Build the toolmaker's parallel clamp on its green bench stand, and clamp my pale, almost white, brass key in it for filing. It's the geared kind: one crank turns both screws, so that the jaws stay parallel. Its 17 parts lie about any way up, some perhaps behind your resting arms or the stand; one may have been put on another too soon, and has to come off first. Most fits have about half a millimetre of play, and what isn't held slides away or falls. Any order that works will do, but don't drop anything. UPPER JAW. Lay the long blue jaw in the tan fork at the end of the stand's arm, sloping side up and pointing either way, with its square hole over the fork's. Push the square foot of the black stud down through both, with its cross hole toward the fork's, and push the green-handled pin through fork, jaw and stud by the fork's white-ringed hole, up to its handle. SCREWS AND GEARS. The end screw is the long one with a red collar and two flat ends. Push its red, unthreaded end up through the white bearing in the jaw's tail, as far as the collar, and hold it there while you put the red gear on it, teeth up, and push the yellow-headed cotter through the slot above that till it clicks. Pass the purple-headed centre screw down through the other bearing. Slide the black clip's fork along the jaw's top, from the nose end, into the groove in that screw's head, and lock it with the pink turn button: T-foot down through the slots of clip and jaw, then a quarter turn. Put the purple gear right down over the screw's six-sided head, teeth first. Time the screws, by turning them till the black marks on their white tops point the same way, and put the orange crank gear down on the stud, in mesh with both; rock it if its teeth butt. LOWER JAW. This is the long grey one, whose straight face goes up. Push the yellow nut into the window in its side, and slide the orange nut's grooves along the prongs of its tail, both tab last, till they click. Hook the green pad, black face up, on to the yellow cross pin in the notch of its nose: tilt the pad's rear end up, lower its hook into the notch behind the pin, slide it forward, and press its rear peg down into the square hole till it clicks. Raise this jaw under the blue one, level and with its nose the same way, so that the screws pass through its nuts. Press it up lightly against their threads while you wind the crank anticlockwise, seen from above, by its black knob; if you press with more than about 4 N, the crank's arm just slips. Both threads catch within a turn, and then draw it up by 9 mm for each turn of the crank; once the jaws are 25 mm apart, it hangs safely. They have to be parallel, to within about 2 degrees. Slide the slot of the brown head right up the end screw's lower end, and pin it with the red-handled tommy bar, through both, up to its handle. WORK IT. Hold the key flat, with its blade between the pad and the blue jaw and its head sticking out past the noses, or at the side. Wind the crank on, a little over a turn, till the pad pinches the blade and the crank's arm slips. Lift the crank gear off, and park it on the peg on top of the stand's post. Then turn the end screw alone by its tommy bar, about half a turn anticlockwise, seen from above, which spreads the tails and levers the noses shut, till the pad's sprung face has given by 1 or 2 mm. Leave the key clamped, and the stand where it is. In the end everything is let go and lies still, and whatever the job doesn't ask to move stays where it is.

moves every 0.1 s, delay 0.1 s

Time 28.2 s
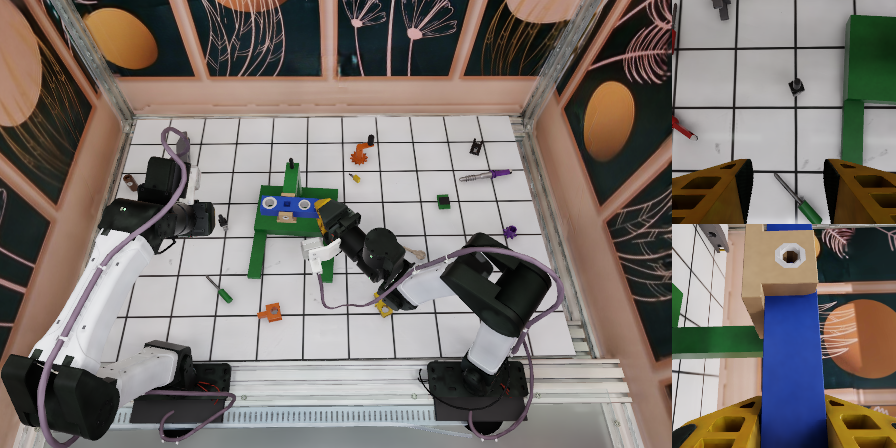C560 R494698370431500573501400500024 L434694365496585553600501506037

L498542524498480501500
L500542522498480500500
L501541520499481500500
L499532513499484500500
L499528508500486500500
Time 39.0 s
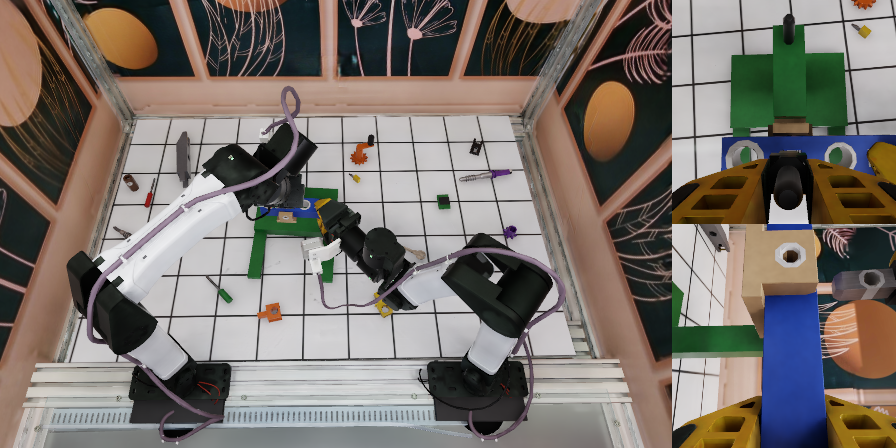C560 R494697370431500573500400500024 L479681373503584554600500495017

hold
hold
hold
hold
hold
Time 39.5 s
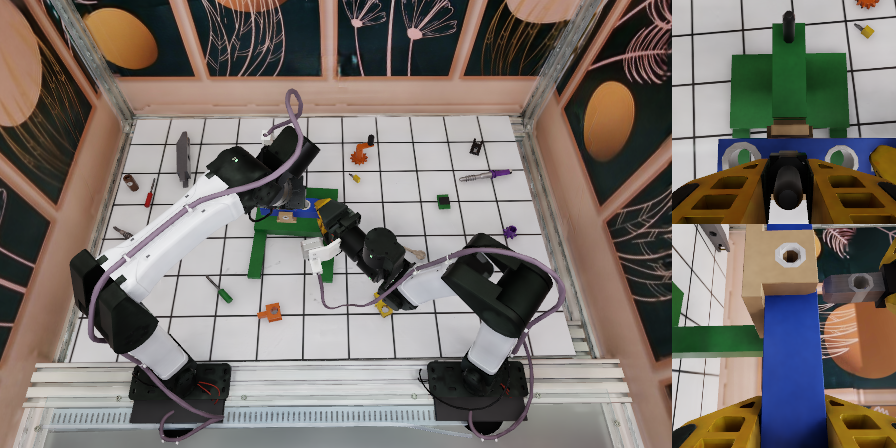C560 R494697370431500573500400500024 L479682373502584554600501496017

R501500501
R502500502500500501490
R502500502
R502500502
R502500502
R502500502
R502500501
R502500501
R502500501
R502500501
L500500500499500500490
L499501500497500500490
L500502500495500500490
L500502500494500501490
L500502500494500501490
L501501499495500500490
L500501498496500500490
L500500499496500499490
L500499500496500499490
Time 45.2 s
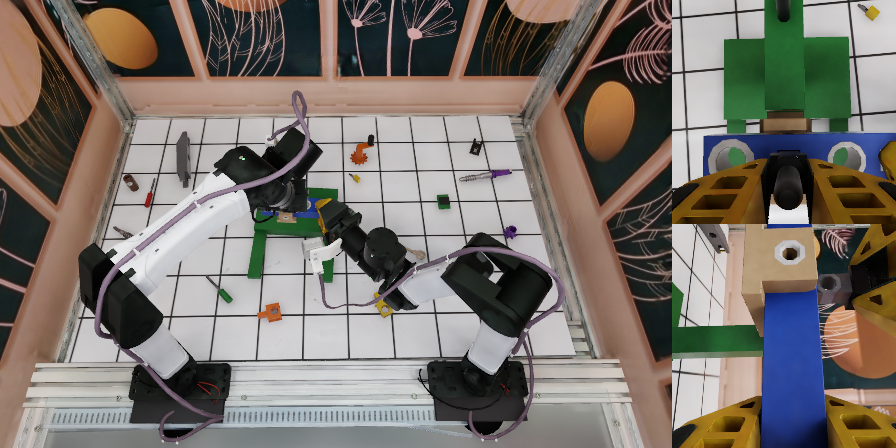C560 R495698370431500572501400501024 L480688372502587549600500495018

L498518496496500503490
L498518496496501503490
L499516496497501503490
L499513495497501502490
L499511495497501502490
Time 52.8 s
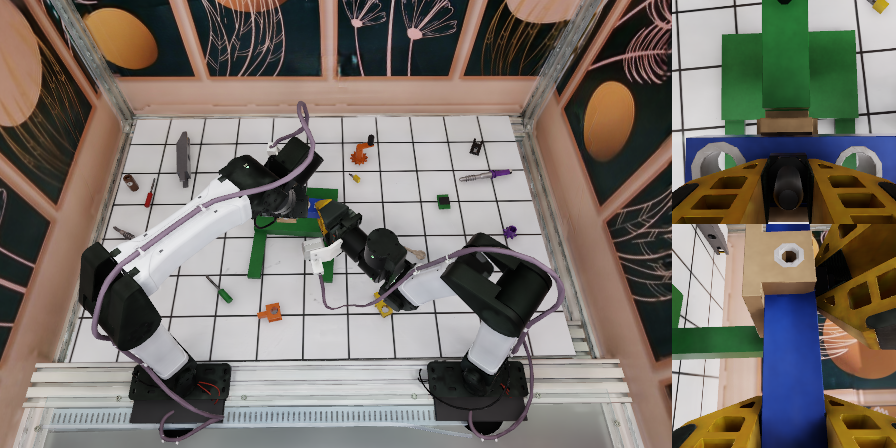C560 R495698370431499572501400500024 L480692372501587549600502495018

L500497500500500500510
L499497501
L499497501
L499497501
L499497501
L499497501
L499496501
L499497501
L499497501
L499497501
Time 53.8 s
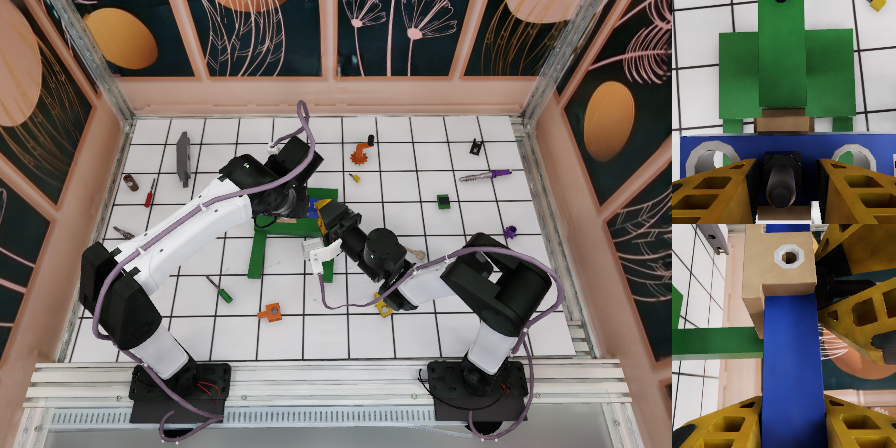C560 R494698370431499572501400500024 L480692372502588548600501495029

L499497501
L500497501
L500497501
L500497501
L500498501
L500498502
L500498502
L500498502
L500498501
L500498501
L500498501
L500498501
L500498501
L500498501
L500498501
L496484489501499498500
L491470476501497497500
L480477468500493494500
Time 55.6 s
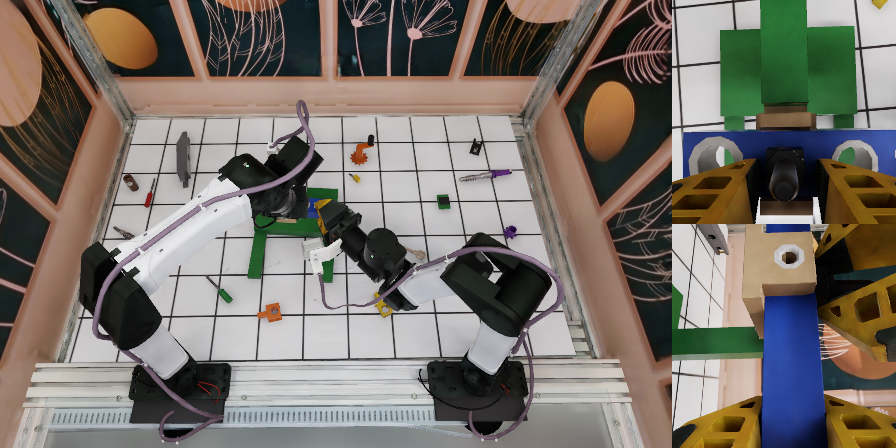C560 R494698370431499572501400500024 L480691371501588547600501495029

L470488465500489491500
L464504468498487491500
L464524473496486494500
L468534479495485494500
L472535484496485494500
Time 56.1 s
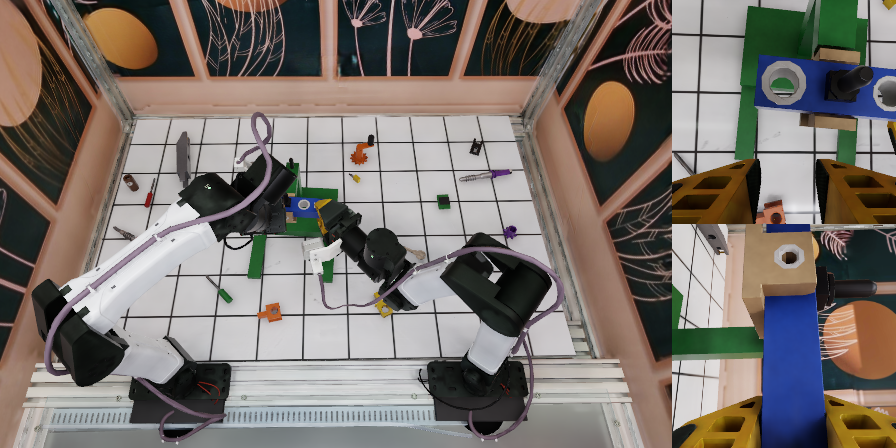C560 R494698370431499572501400500024 L469688359503588548600493507029

L475533489498484493500
L478532492500484493500
L479532493500484494500
L478534493500484495500
L477535493501483496500
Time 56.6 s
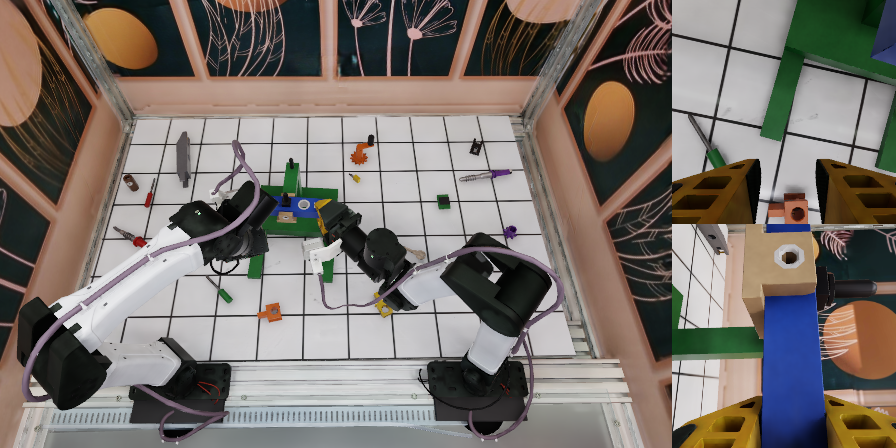C560 R494698370431499572501400500024 L459702353496590543596492526029

L477534493501483497500
L477534492501482499500
L476534492502481500500
L476533491502482501500
L477532487501481502500
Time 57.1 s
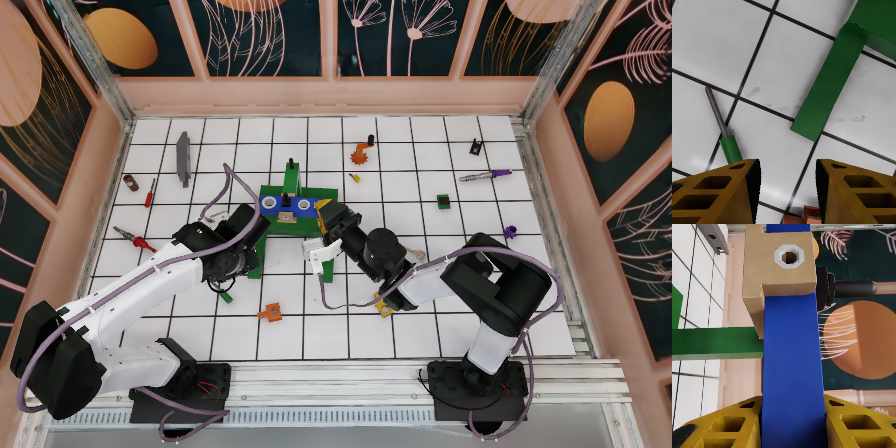C560 R494698370431499572501400500024 L450716348488592538590494544029

L480528486501482502500
L483526484501483502500
L486520488501487502500
L492515486501489502500
L496512485500490503500
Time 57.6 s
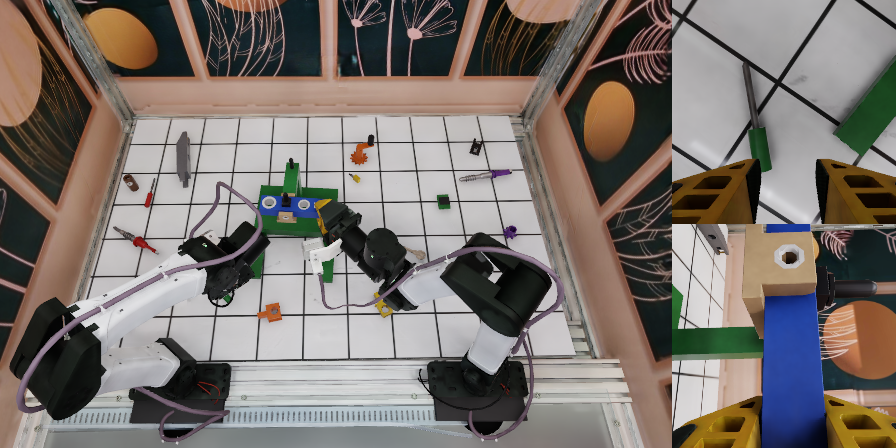C560 R494698370431499572501400500024 L445724344479592534580496560029

L497513482499491503500
L494514482498491504500
L491513482497492505500
L488513481496493506500
L487513480495493507500
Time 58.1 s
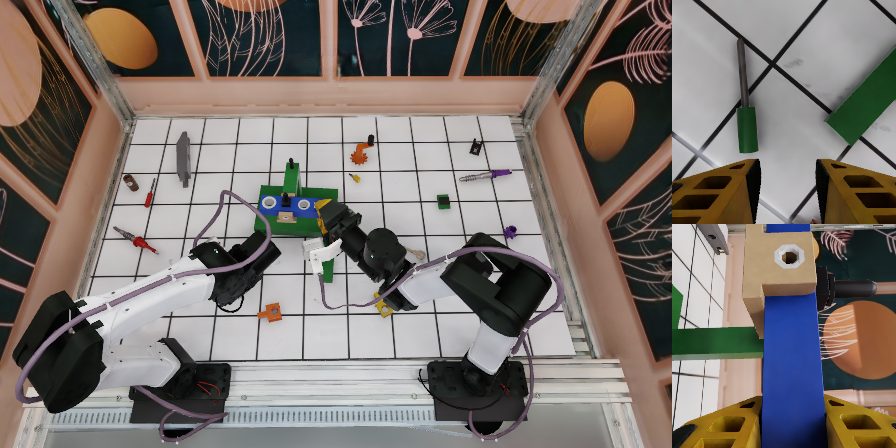C560 R494698370431499572501400500024 L449725342479591535574491567029

L486512479495494508500
L485512480495495508500
L484510483495496508500
L483509485496497508500
L483509486496498508500
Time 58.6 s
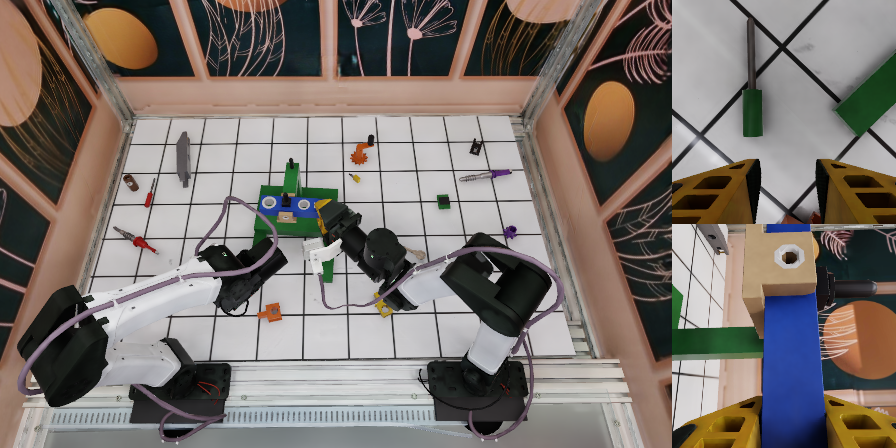C560 R494698370431499572501400500024 L450727339477592533570492571029

L483508487496499508500
L483508487495499508500
L483508487495500508500
L485507489496500507500
L490504493497500505500
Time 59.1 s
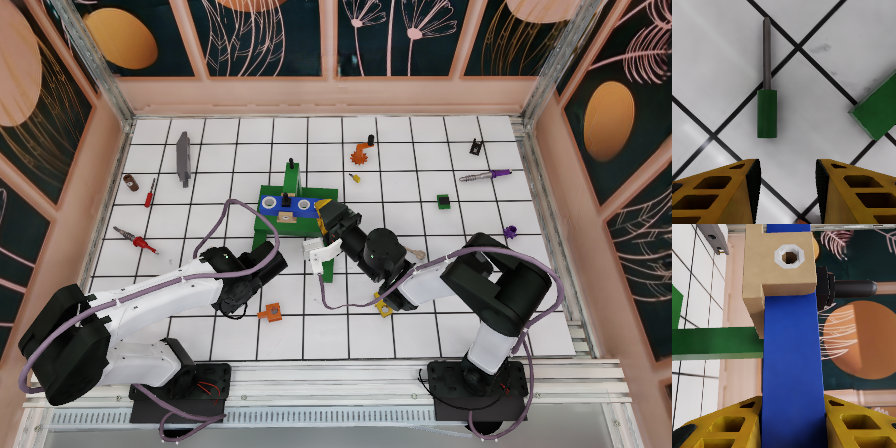C560 R494698370431499572501400500024 L447728337473591531570496572029

L495501497
L498500499
hold
hold
hold
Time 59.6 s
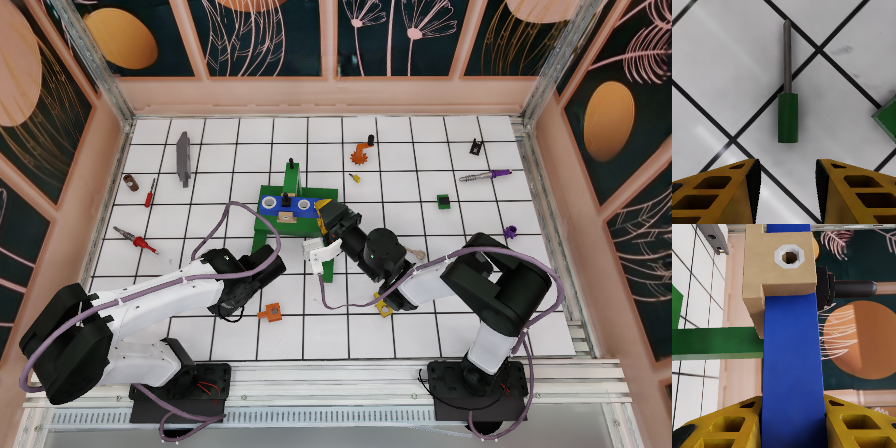C560 R494698370431499572501400500024 L445729336470591529570500572029

L498506503500500499517
L495512505500500499517
L494518508501500499508
L497519513502501498500
L501517516503502497500
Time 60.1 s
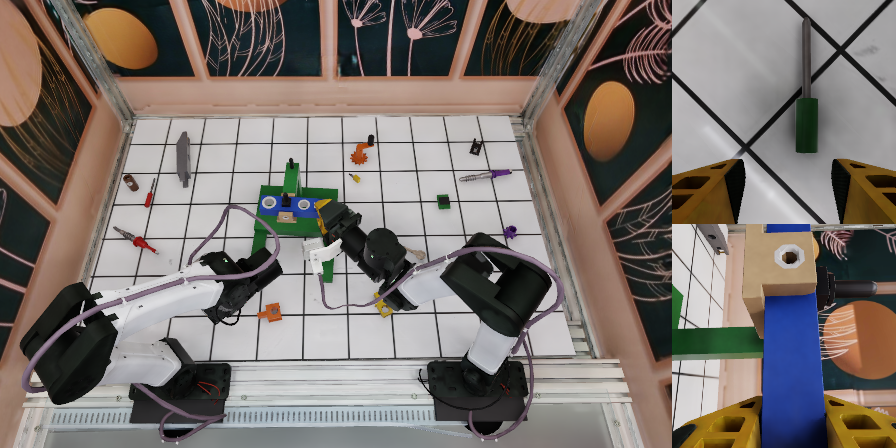C560 R494698370431499572501400500024 L442733334467591527569504573045

L503514517504502496500
L504512517504502496500
L504510516504502496500
L505507514504502496500
L505507513504502496500
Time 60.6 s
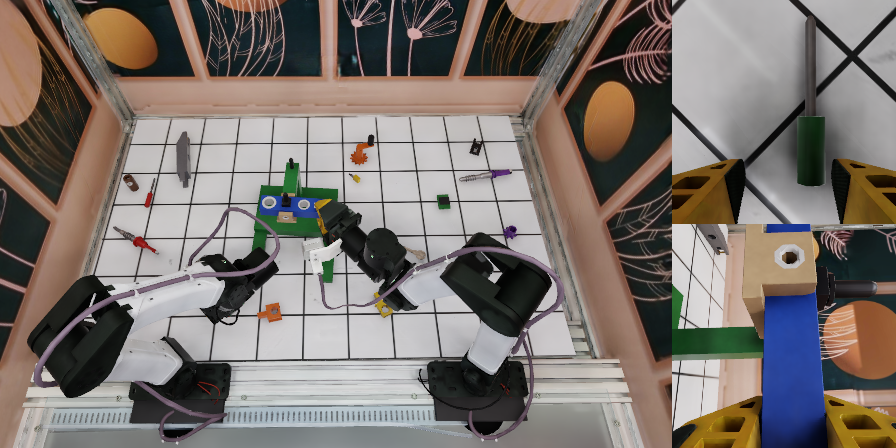C560 R494698370431499572501400500024 L440738336467591526569504572045

L504507513503502497500
L503507512503501497500
L503507512503501497500
L504506512503501497500
L504504511503501497500
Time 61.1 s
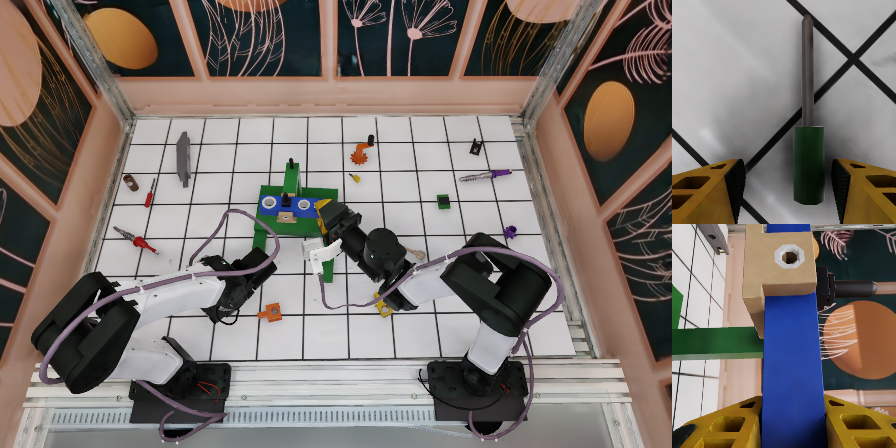C560 R494698370431499572501400500024 L440740337468591527569503572045

L505502510503501497500
L504501510503501497500
L504501509503501497500
L504501509503501497500
L504501507503501498500
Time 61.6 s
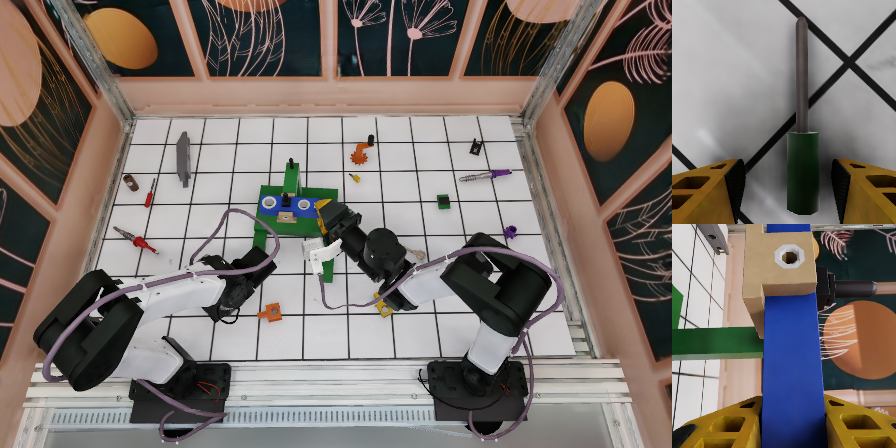C560 R494698370431499572501400500024 L440741338469591528569502572045

L503500505
L502500503
hold
hold
hold
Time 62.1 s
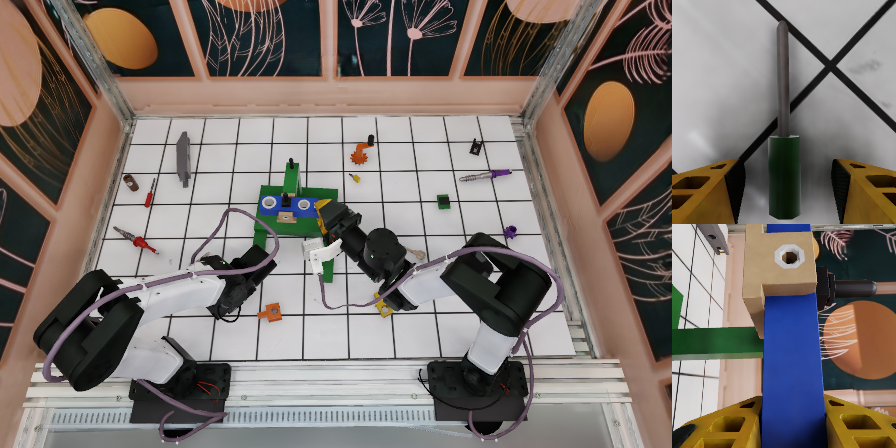C560 R494698370431499572501400500024 L441741340471591530570499571045

L499500499499500500460
L499500499499500500460
L499500499499500500478
L500500499499500500487
L500500499499500500487
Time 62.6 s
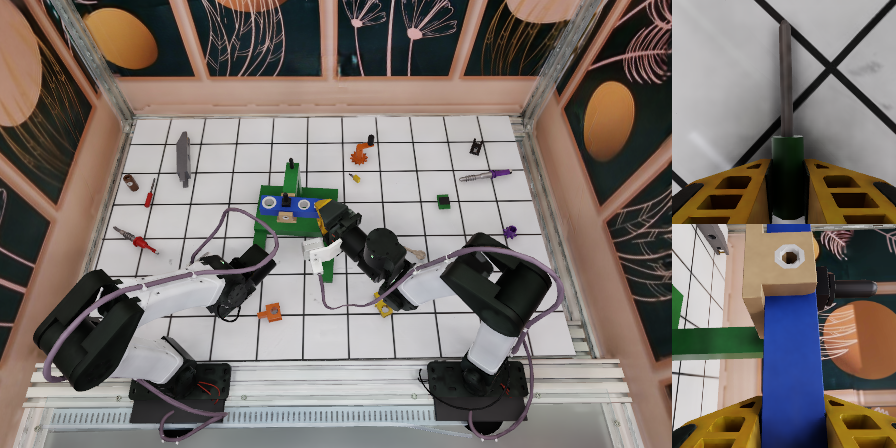C560 R494698370431499572501400500024 L441741340471591530570499571014

L500500499500500500487
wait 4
L502478499500501499490
L504456498500503499490
L516445500502509496490
L527445503503516492490
L531456497502521493490
L533463493500524493490
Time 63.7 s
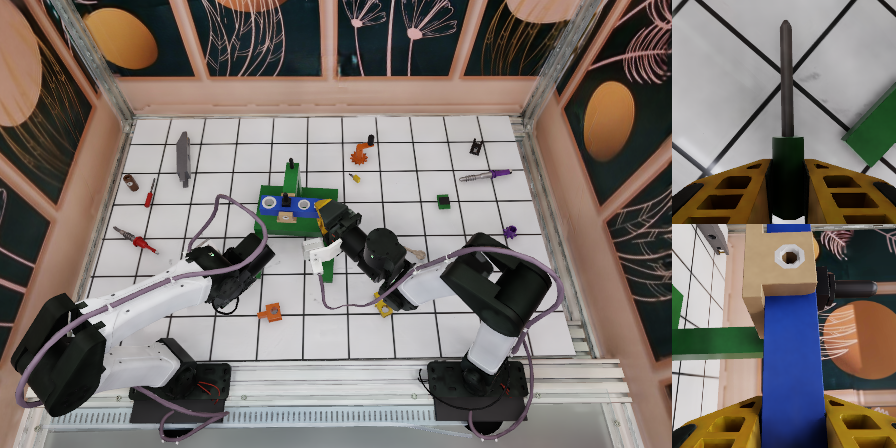C560 R494698370431499572501400500024 L445727342478590537575491566014

L537463494501525491490
L540461496503526489490
L541459496504526488490
L542458495504527487490
L542456495505527487490
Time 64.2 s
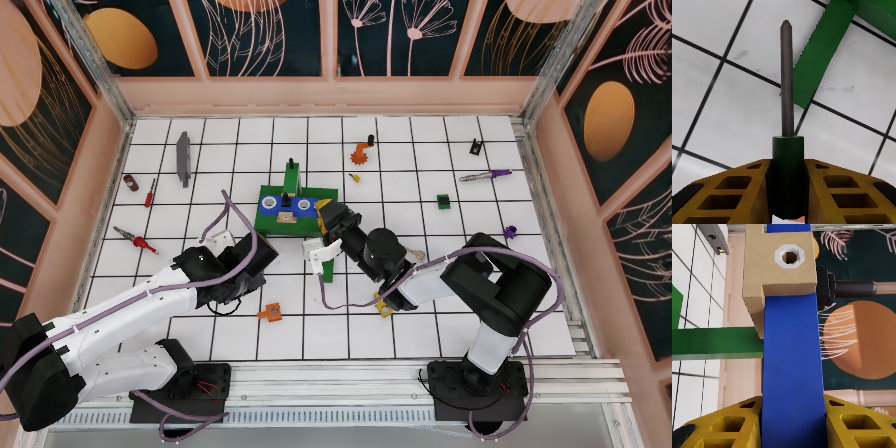C560 R494698370431499572501400500024 L457715341498590544589482541014

L543455495505527487490
L538459494505524488490
L533464495505521489490
L529467495505518489490
L529466495505517489490
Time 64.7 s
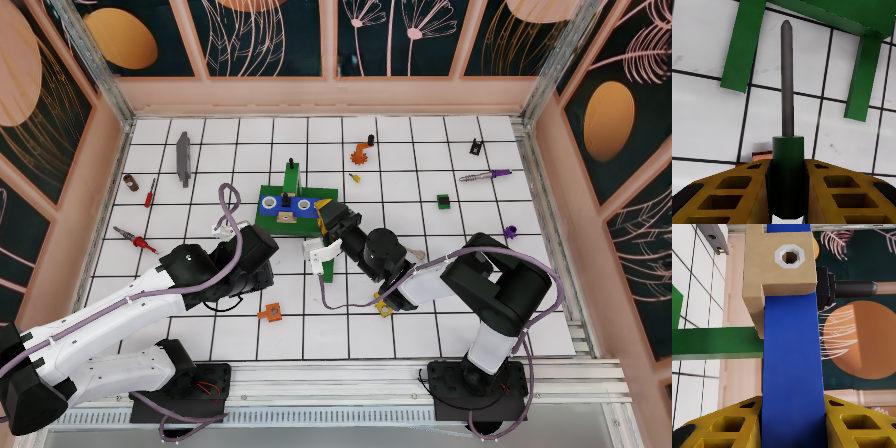C560 R494698370431499572501400500024 L467705339516588545595474517014

L529469502505515489490
L527473507505512489490
L523477510505510490490
L524478513505508490490
L524477515505507489490
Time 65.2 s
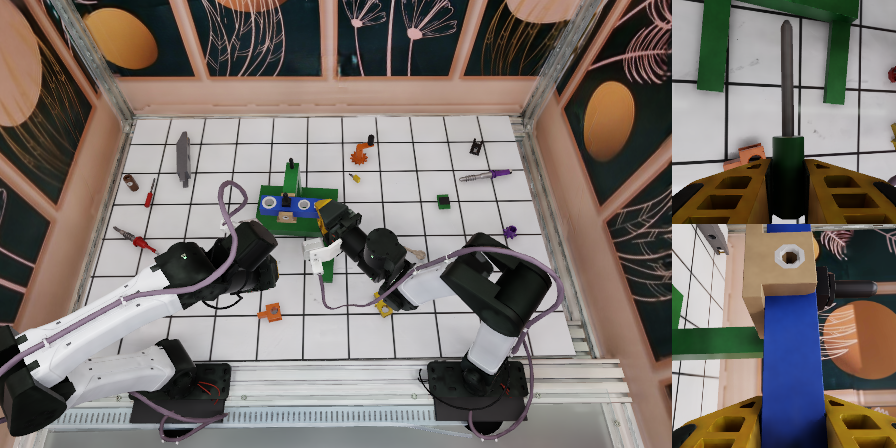C560 R494698370431499572501400500024 L471702339524587543596472505014

L525477516505507489490
L524476514506506489490
L524476514506506489490
L525475515506506488490
L523476514506505489490
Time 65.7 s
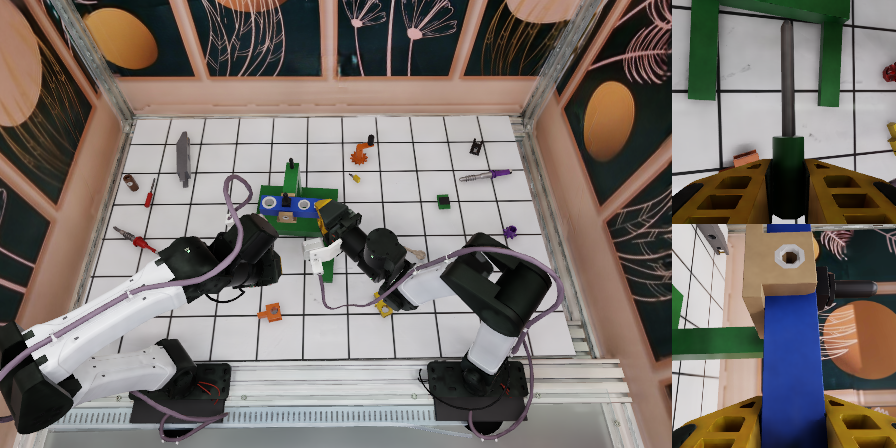C560 R494698370431499572501400500024 L473702341526587542596471501014

L522476512506504489490
L520476510506504489490
L520476509506503490490
L519476509506503490490
L519477509506503490490
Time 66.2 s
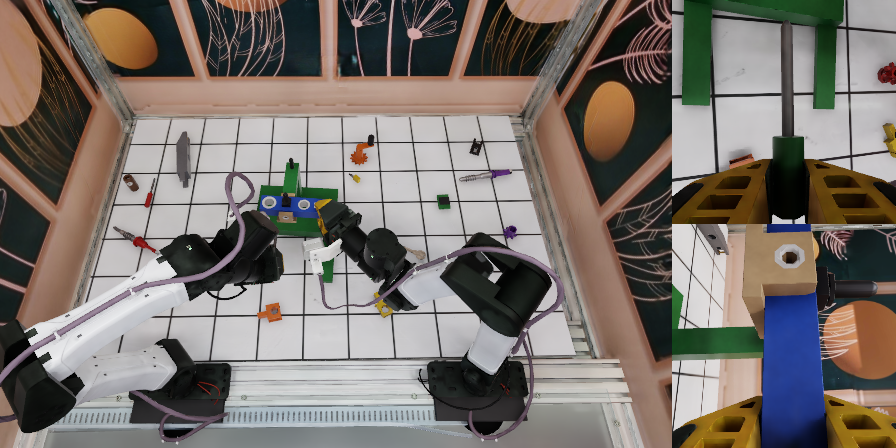C560 R494698370431499572501400500024 L474702342528587542595470499014

L517480508505503491490
L512487505503502494490
L506493502501501496490
L502497501
hold
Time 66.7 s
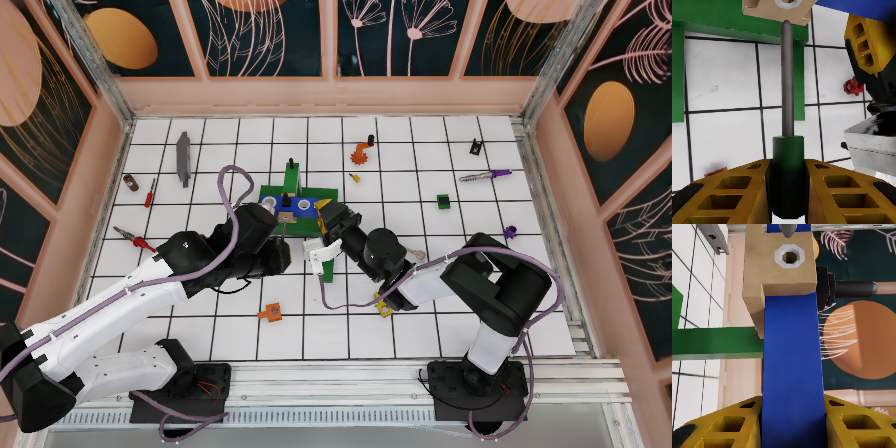C560 R494698370431499572501400500024 L479696344536582545592462496014

hold
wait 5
L500501501
L500501503
L500501504
L501501505501500500490
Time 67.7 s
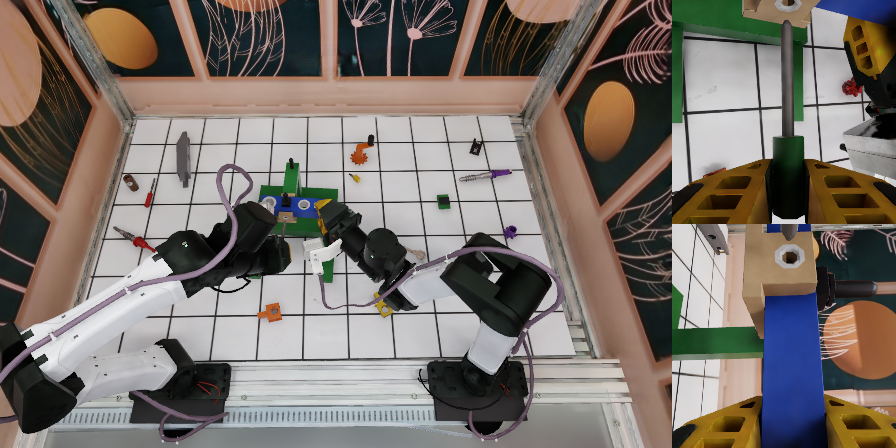C560 R494698370431499572501400500024 L478696345536582545592462496014

L502501505
L503501505
L502502506
L503502506
L503501506
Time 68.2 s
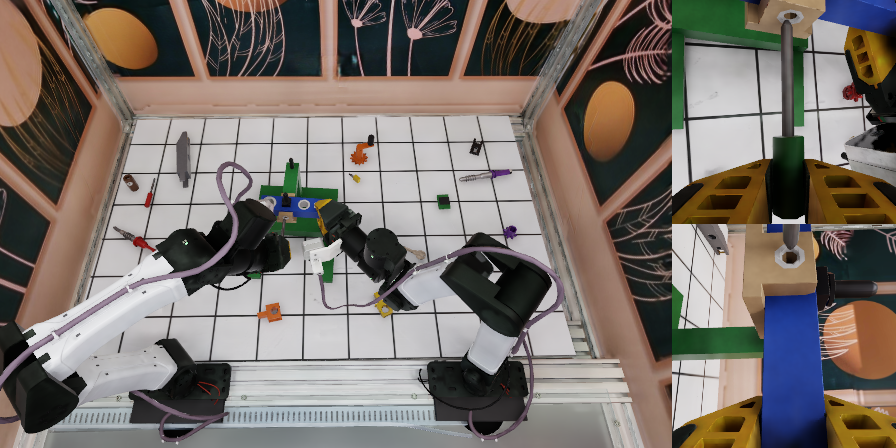C560 R494698370431499572501400500024 L478696346536581546592462496015

L503500506
L503499505
L502499504
L502500503
L502500502
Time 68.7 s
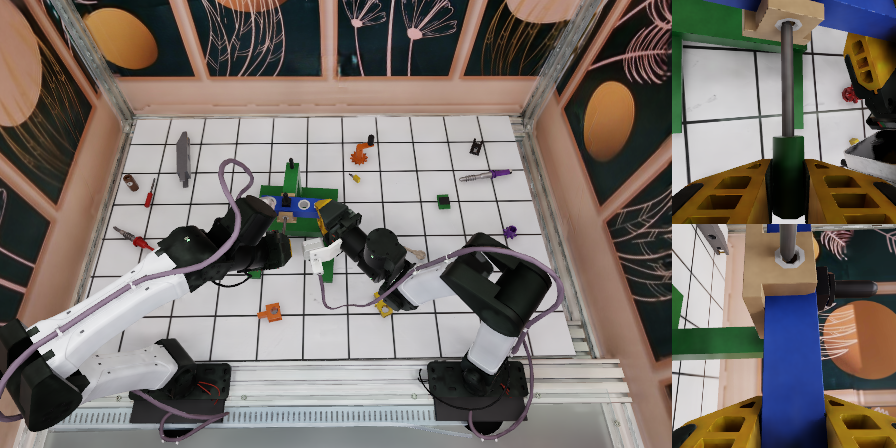C560 R494698370431499572501400500024 L479697348536581545592461496015

L502500502
L502500502
L502500502
L501501501
hold
L500499503503499500490
L500497506504498499490
L500497509504498499490
L500497511504498499490
L500497513504498499490
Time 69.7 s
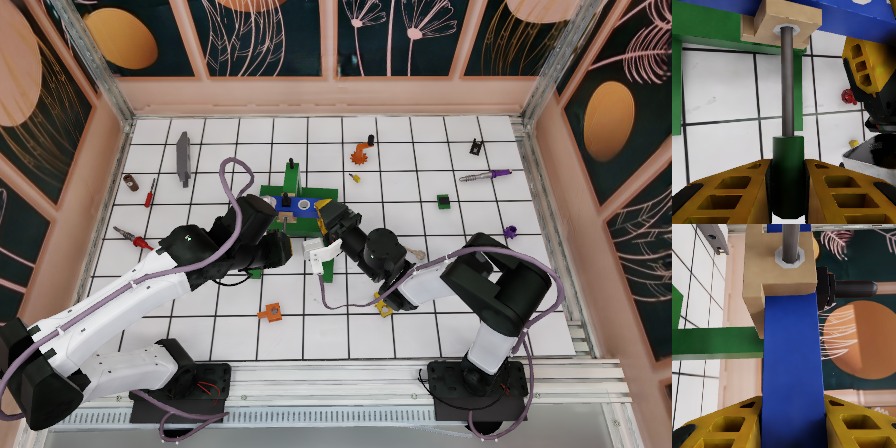C560 R494698370431499572501400500024 L479696348536581546592461496015

L500497512504499500490
L500496511503499500490
L500496511
L500496511
L500496511503499500490
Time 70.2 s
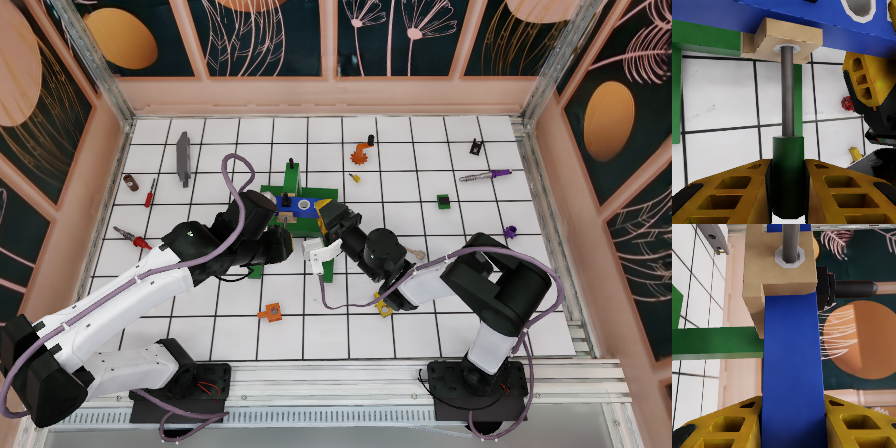C560 R494698370431499572501400500024 L479696350536581546592461496015

L500498508503500500490
L501500506502500500490
L502501503501501500490
L501501503
L501501503
L501501504
L501501504
L501501504
L501501504
L501501504
L501501504
L500498508503499500490
L499494512505497499490
L499491514506496498490
L499488517508495498490
L499488520508495498490
L499488522508495498490
L499488522508495498490
L499488522508495498490
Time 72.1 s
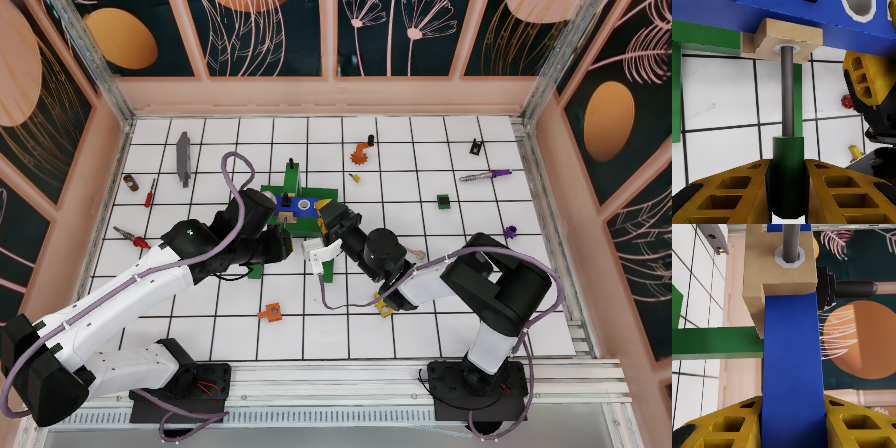C560 R495698370431499572501400500024 L479696350537582545592461496014

L500491518507497499490
L500493515506497499490
L501494513505498499490
L501494512505498499490
L501496510504499499490
L501498507502499500490
L501500505501500500490
L500501504
L500501504
L501500504
L501500504
L500501504
L500500504
L501500504
L501501504
L500501504
L500497509503498499490
L499493514506497499490
L499489518508495498490
L499486522510494498490
L499482526512493497490
L499478530514492496490
L499478532514492496490
L499478535514492497490
L499479534514492497490
L499479534515492497490
L500482529513493497490
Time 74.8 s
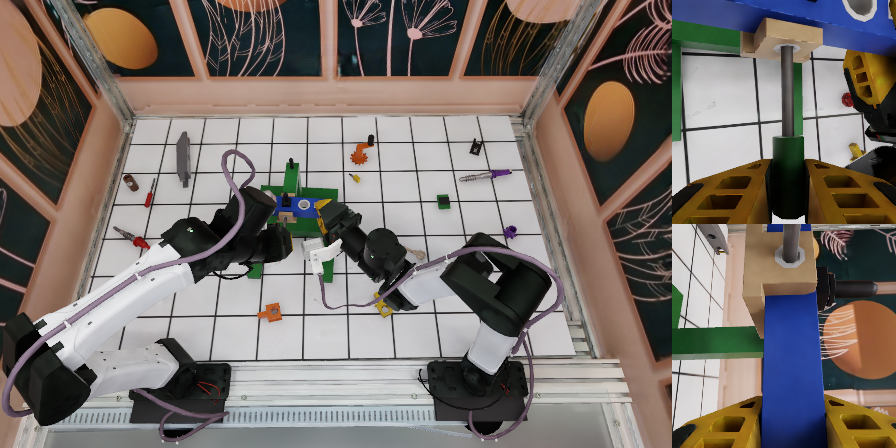C560 R495698370431499572501400500024 L479696350536582544592461496014

L501486523510495497490
L501486523510495497490
L500489520508496498490
L500491516507497498490
L500493514506497499490
L500493514506497499490
L500495512504498499490
L500497509503498499490
L500498507502499500490
L500500504501500500490
L500500504
L500500505
L500500505
L500500505
L500500505
L500500505
L500500505
L500500505
L500500505
R501500500500500500514 L500500505
R502500501500500500514 L500500505
R502500501500500500512 L500500505
R502500501 L500500505
R502500501 L500500505
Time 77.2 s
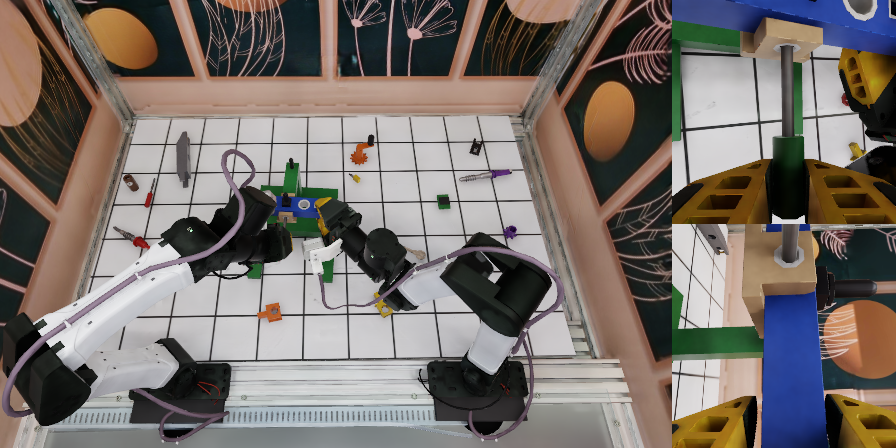C560 R495698370431499572502400501036 L479696350537582544592461496014

L500500505
L500500505
L500500505
L500500505
L500500505
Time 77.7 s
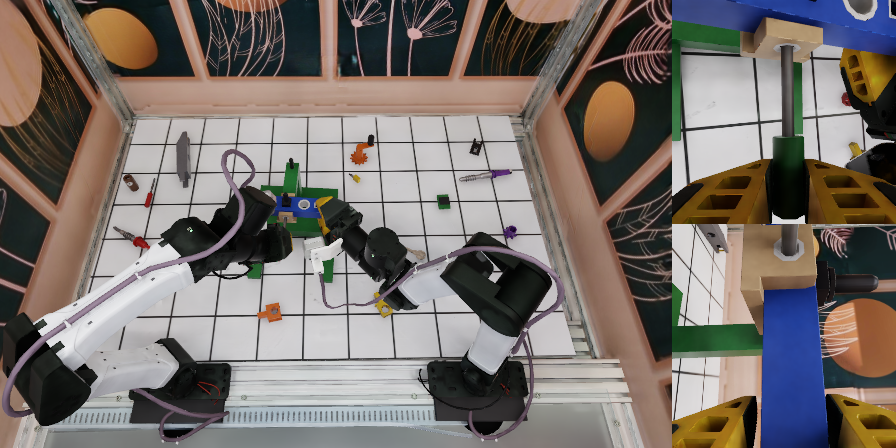C560 R495698370431499572502400501036 L479696350537582543592461496014

L500498507502498500490
L499496509503498499490
L499494511505497499490
L498493512505497499490
L498491514506496499490
L498489516507496498490
L498487518509495498490
L498487518509495498490
L498487521509495498490
L498487524509495498490
L498487524509495498490
L498487527509495498490
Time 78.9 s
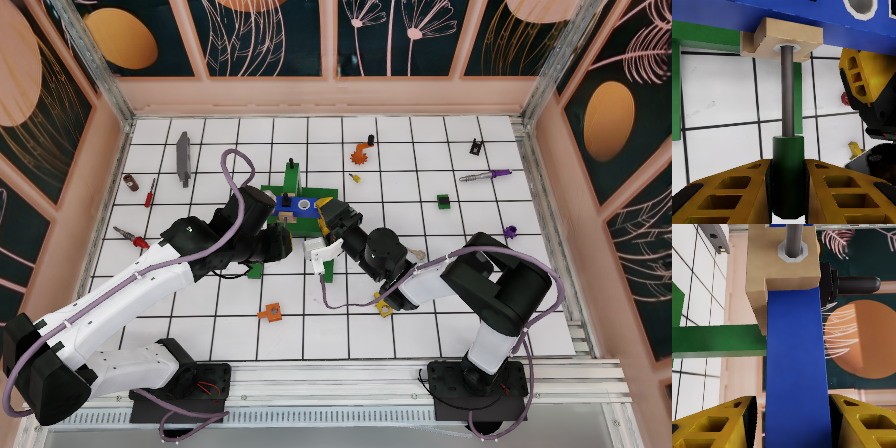C560 R495698370431500572501400501036 L479696350537582543592461496015

L498487530509495499490
L498487530509495499490
L498487533511494499490
L498487536512494499490
L498487536512493499490
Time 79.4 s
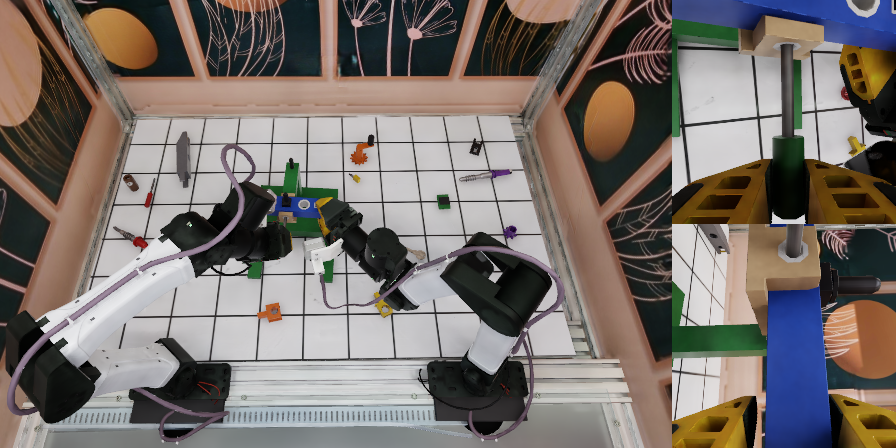C560 R495698370431500572501400500036 L479696350538584539592461495015

L498486539513493499490
L498485542514492499490
L498485542515492498490
L498484545516492498490
L500500500500500500490
